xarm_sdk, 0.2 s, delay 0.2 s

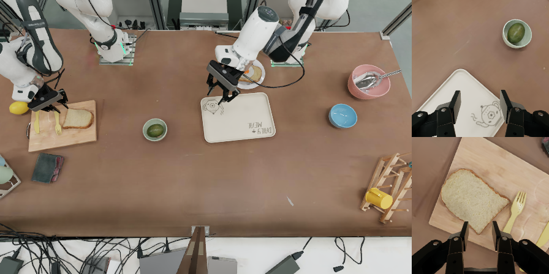R 421 -679 120, 10 5 -99, 60 -80 3, 38. L 457 56 289, 27 -40 -87, -68 -72 12, 56. Camera 884 8 1035, -33 1 -95, 0 100 1
right.set_servo_cartesian([420.8, -678.8, 120.4, 178.5, -6.4, 36.9])
right.set_gripper_position(367)
left.set_servo_cartesian([457.4, 55.8, 288.8, 172.4, -28.1, -39.9])
left.set_gripper_position(538)

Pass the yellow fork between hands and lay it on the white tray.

right.set_servo_cartesian([413.1, -733.8, 123.5, 179.6, -9.1, 24.5])
right.set_gripper_position(365)
left.set_servo_cartesian([460.5, 52.8, 287.3, 172.8, -28.5, -40.6])
left.set_gripper_position(535)
